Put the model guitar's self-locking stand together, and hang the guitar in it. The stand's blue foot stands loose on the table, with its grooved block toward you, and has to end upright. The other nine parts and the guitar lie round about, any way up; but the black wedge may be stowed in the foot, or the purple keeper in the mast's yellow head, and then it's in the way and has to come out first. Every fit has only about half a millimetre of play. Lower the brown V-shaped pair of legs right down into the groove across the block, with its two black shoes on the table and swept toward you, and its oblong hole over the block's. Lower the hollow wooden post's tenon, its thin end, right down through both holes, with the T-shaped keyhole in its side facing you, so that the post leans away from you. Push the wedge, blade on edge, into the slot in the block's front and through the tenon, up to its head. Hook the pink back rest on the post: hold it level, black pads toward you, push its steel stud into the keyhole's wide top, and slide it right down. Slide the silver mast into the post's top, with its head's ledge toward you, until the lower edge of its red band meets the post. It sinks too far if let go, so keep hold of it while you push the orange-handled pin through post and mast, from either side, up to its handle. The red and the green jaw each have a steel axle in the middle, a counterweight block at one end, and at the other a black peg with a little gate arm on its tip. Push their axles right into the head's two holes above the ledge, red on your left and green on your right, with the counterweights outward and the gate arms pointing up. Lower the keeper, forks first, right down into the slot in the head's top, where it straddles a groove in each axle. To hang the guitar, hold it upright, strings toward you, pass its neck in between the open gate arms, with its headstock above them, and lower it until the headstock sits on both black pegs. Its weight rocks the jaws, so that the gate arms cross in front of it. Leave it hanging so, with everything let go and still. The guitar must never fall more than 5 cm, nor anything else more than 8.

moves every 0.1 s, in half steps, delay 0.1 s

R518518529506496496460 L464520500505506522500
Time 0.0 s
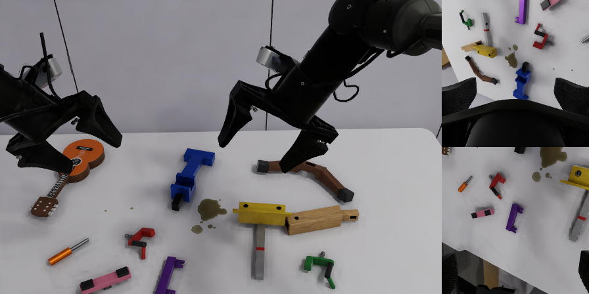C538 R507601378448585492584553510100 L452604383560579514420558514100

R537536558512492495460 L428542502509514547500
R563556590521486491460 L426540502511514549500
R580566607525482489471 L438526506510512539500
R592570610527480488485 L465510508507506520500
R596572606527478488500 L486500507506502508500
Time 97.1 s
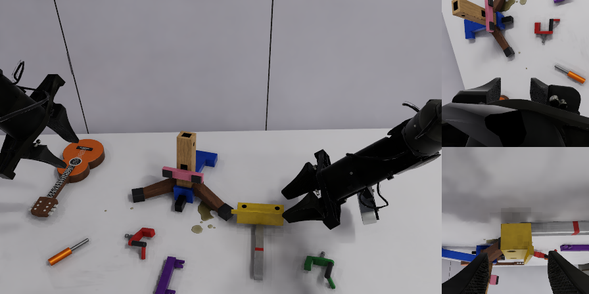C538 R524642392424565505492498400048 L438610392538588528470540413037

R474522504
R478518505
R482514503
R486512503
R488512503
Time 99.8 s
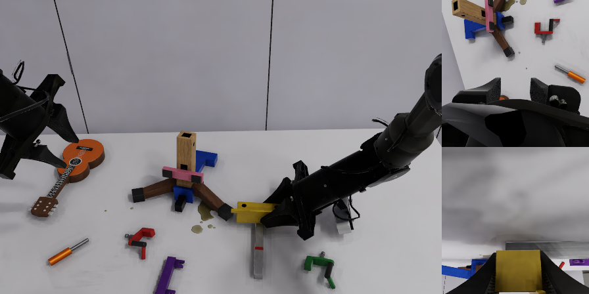C538 R517649393424565506491499400027 L438610392538588528470540413037

R500484498 L496516492507524512494
R500466498 L493532486513548523494
R493444478494498498490 L487552477520574535500
R486424459490496495490 L484564471521588543500
R479416415481494489490 L484566467523596545500
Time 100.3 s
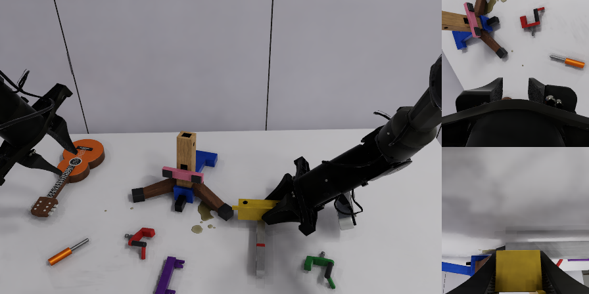C538 R517645392425566504492497400027 L437614390535590525445542428032

R477416374471494482490 L486564465521600545500
R490428361472498472490 L486562465520602541500
R504440366476502467490 L486560463518604539500
R511464447510504465490 L486560463518606537500
R515482525542506462490 L488558461516606537500
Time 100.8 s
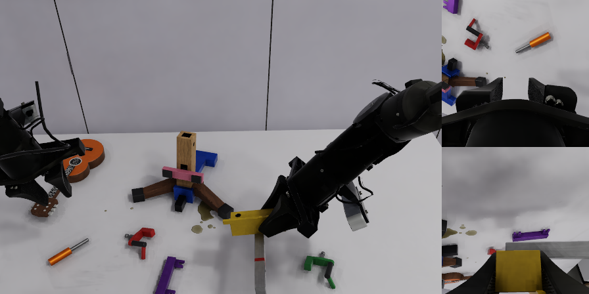C538 R514630369437578491493484402027 L434626382524595518404527489032

R504478604576504468490 L488554459514608535500
R495464650594502473490 L489552457512608533500
R478430663601500482490 L490554461510598529500
R466404660605496486490 L494558468507586524500
R460382642603494488490 L497548478505558516500
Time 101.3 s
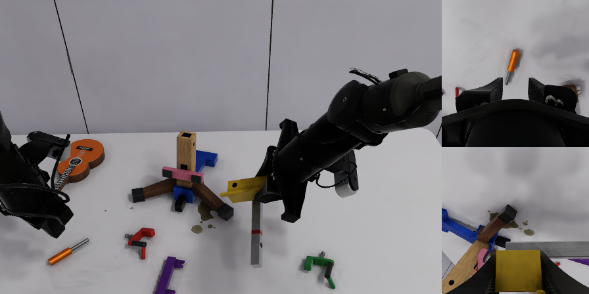C538 R513624389454582533494534406027 L432637374515598513418505557032

R454366628603494490490 L501536486502534508500
R454350607599498492490 L502520492500516504500
R454336593599500494490 L504512494500508502500
R458326572596502498490 L504508492
R459318554592506501490 L502506492
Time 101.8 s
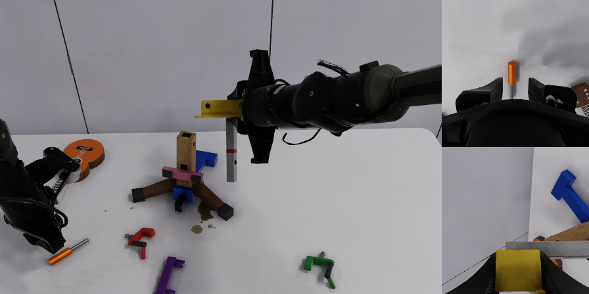C538 R502598411455549575500584446027 L431642372513598512430501572032

R450348535578500507490 L502506492
R442378525566492508490 L503506490
R439454518535484510490 L502506492
R437514516513478513490 L502504496
R453536507503482510490
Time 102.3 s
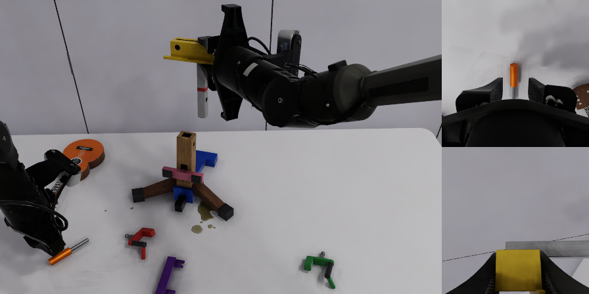C538 R488581417448516584498598481027 L432642371513599511431501573032

R472532502504488508490
R492504502510496505490
R502488504512500505490
R506482504510502505490
R506482504510502503490
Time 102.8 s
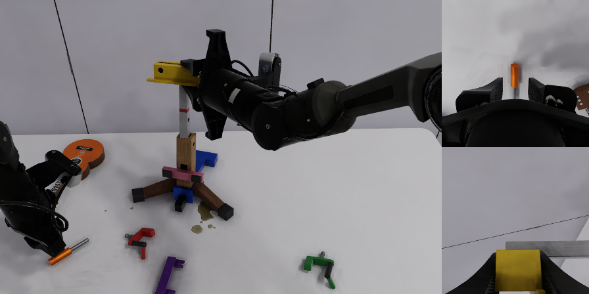C538 R484588417443517580497597478027 L432643371513599511431501573032

R506482502510502503490
R506482502510502503490
R506482502510502503490
R506482502508500502490
R504482502508500502490
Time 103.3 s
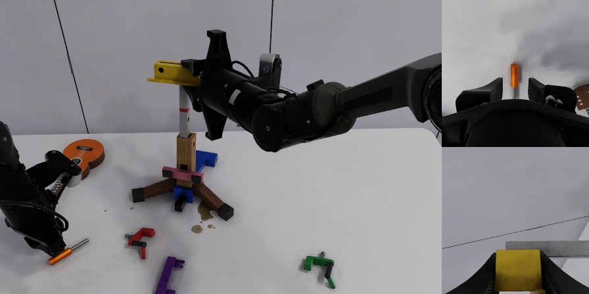C538 R484588417443515581496598479027 L432643371513599511431501573032

R504486502
R502488502
R502492500
R500496500
hold
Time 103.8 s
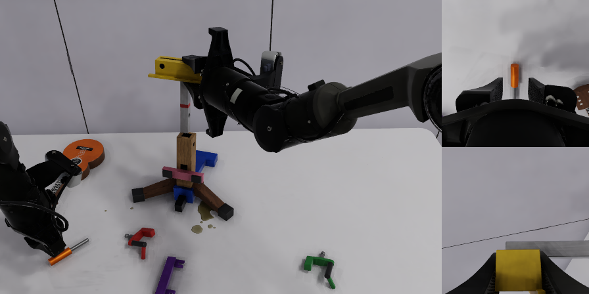C538 R485586417443513581496598482027 L432643371513599511431501573032

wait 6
L502512500
L502522502
L504528502
L504526500
L506522498
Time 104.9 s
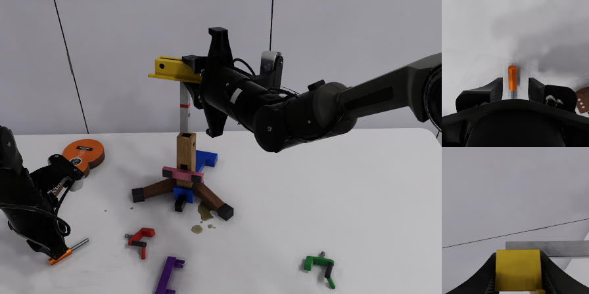C538 R485586417443513581496598482027 L432646372512599512432500573032

L504520496
L504520496
L504516494
L504514494
L504512494
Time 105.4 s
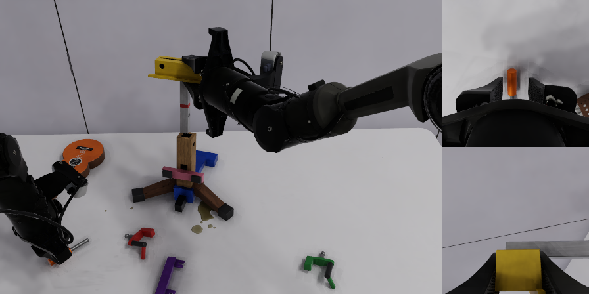C538 R485586417443513581496598482027 L432649373512599512432500573032

L502508494
L502506494
L502504494
L502504494
L502502494
L502502494
L502502494
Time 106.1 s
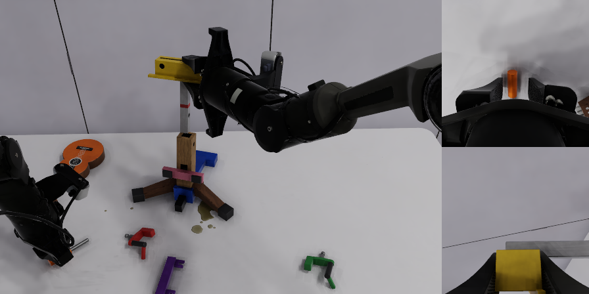C538 R485586417443513581496598482027 L433650373512599512432500573032

L500500496
L500500498498500498468
L500500500498500500468
L500500500498500500484
L500500500498500500490
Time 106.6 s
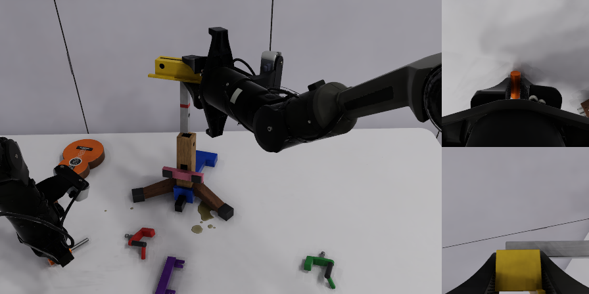C538 R485586417443513581496598482027 L433650372513599511432501573011

L498500500500500500490
L498500502500500500490
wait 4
L500484500
L500468500
L495460522514508507490
L489456543527516514490
L493458580553534523490
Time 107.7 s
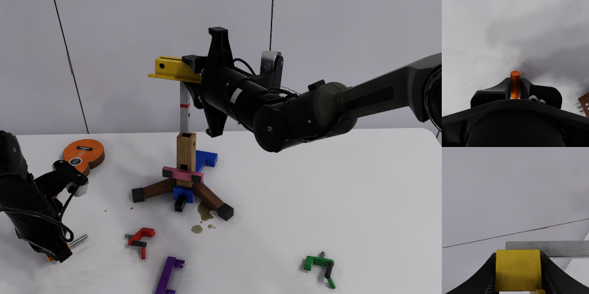C538 R485586417443513581496598482027 L432647373512599512433499574011

L505460613572548528490
L525448624584558529490
L539438619586562529490
L556428611588562529490
L564422608588562531490
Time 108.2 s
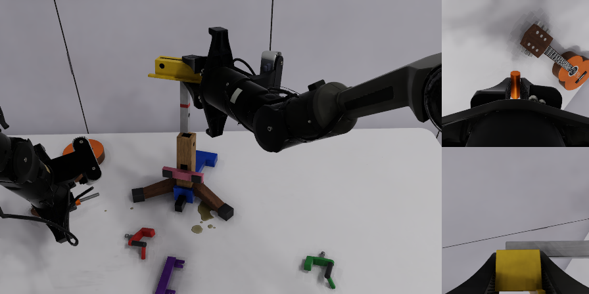C538 R485586417443513581496598482027 L435640394507584554465451580011

L578422611591560527490
L592424610591558519490
L609426591586558509490
L620426567580558503490
L604442532556542499490
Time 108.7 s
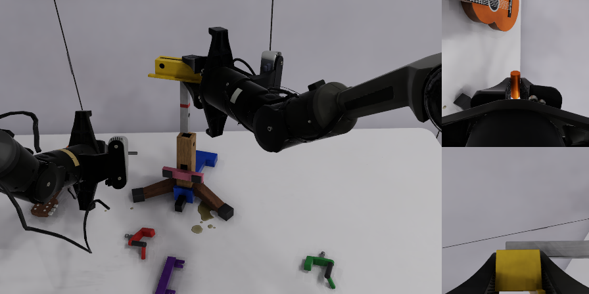C538 R485586417443513581496598482027 L452630417531540586504409541011

L586456509536526498490
L556470497518512497490
L534478498510506497490
L516480501508502494490
L508480502506500494490
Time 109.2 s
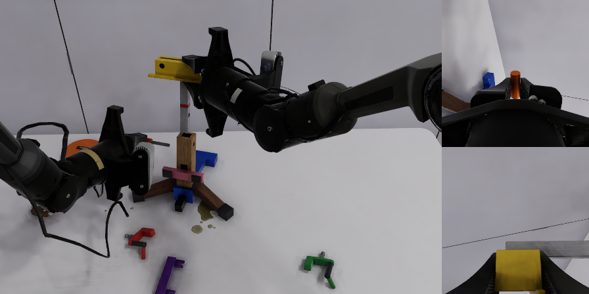C538 R485586417443513581496598482027 L462627417541530586509405528011

L508480502506500496490
L506480502506500496490
L506480502506500496490
L506480502506500496490
L504484502
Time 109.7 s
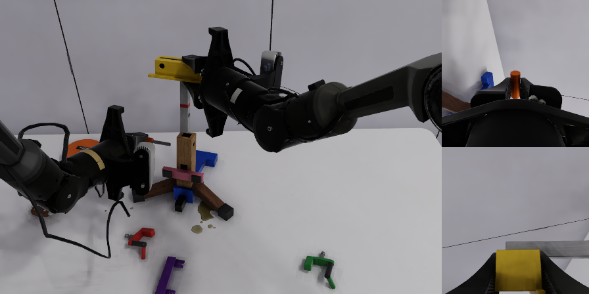C538 R485586417443513581496598482027 L463627417541529587509404527011

L502488502
L502492502
L500494502
hold
hold
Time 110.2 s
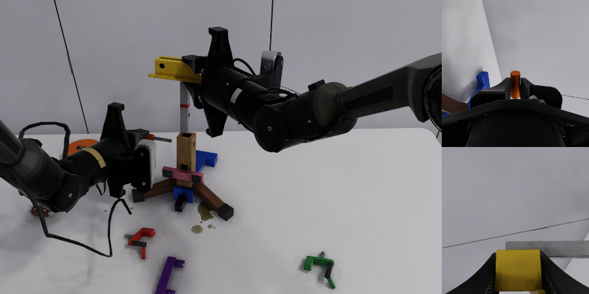C538 R485586417443513581496598482027 L463625418541526587508404526011

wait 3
R504500502
R508500502502502500490
R506502502
R504504500
R502506498
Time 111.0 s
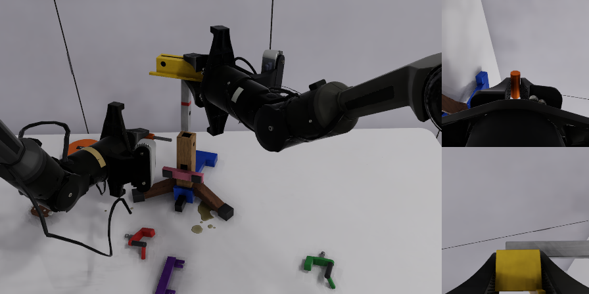C538 R485585418443511582495598483027 L463625418541526587508404526011

R502508498
R502510498
R502510498
R502510498
R502510498
R502508500
R502506500
hold
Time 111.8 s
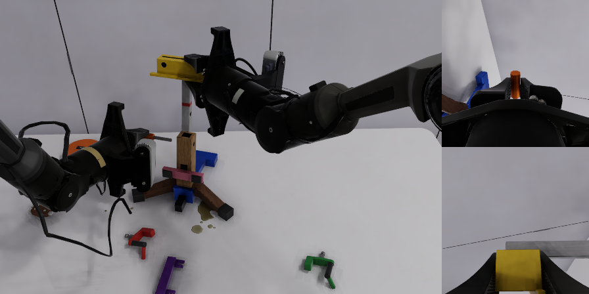C538 R486586417443511582495598483027 L463625418541526587508404526011

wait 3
R498502500
R498504500
R498506498
R498508498
R496510498
R496512498
R496512498
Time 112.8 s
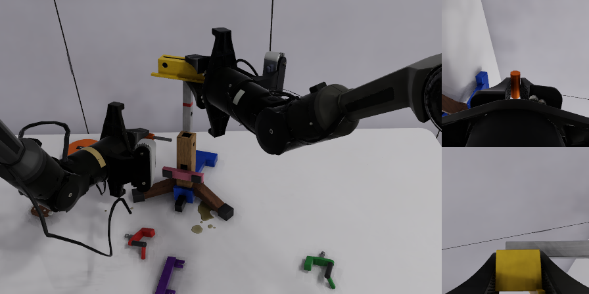C538 R486586417444511582495599484027 L463625418541526587508404526011

R498512498
R498514498
R498514500
R496512500
R496510500
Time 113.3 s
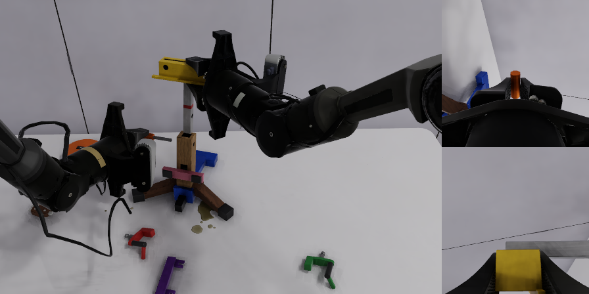C538 R486587417444511582495599484027 L463625418541526587508404526011

R496508498
R496506498
R496506498
R496506500
R498504500
R498502498
hold
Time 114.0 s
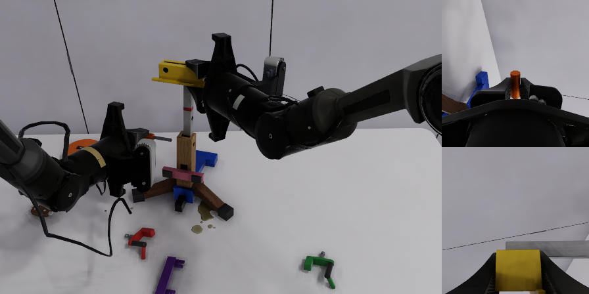C538 R486588417444511582495598483027 L463625418541526587508404526011

hold
R496496500
R496492500
R496492500
R496494500
R498496500
R498498500
R500500500
R500502500
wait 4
R502502502
R502504502
R502504502
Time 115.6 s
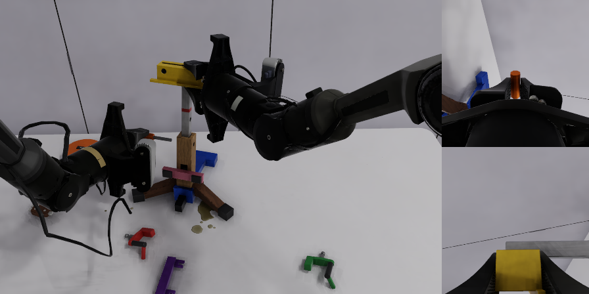C538 R485588417444511582495598483027 L463625418541526587508404526011

hold
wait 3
R502504500
R502506498
R500506498
hold
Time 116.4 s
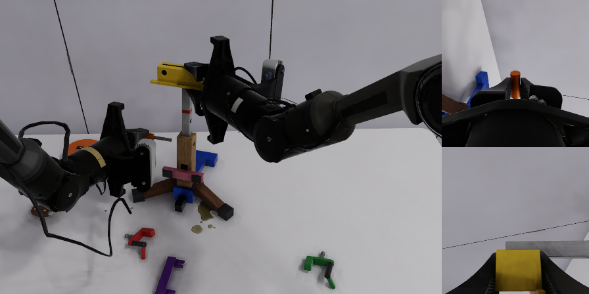C538 R486590417444512582496598483027 L463625418541526587508404526011

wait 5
R502504502498500500490
R504512502494500498490
R502518500494500498490
R500524498
R500528498
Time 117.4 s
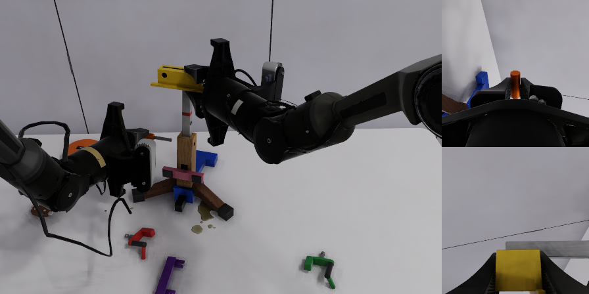C538 R486591417444513582496598482027 L463625418541526587508404526011

R500530496
R500528496
R498530496
R498532496
R500532496
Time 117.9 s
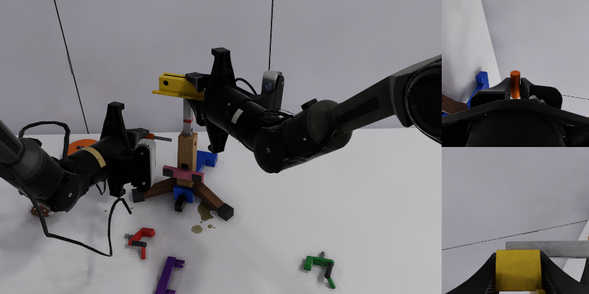C538 R486594416444512582495598482027 L463625418541526587508404526011

R500528496
R500528494
R498530494
R500530496
R500528496
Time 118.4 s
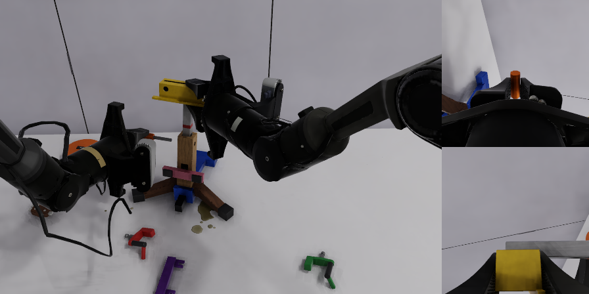C538 R486596416444511582494598483027 L463625418541526587508404526011

R500528496496500498490
R500526496498498498490
R500526496
R498526496
R498526498
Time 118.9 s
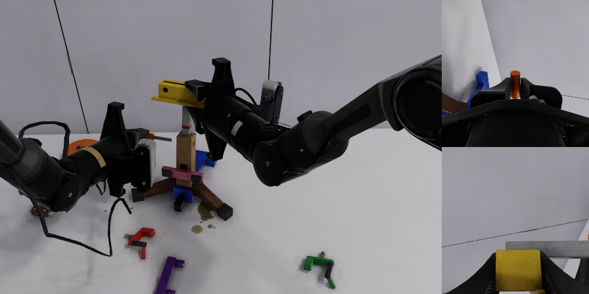C538 R486596415444509582493599485027 L463625418541526587508404526011

R500526498
R500524498
R500524498
R500524498494500496490
R500524498
R500524498
R498516498
R498508500496500498490
R500500502
R500494502
R500502502494500496490
R500510500490500493490
R502510500492500494490
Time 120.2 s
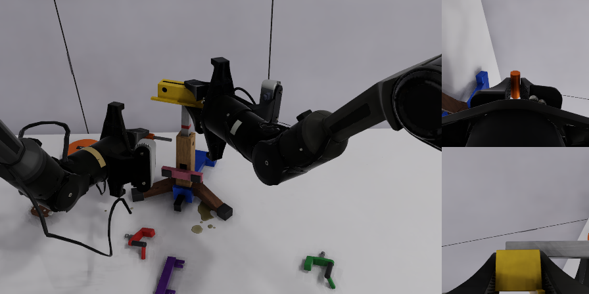C538 R485596415443510582494599484027 L463625418541526587508404526011

R502514498492500496490
R502510498
R502512498
R502512498
R502510498500502500490
R502506496
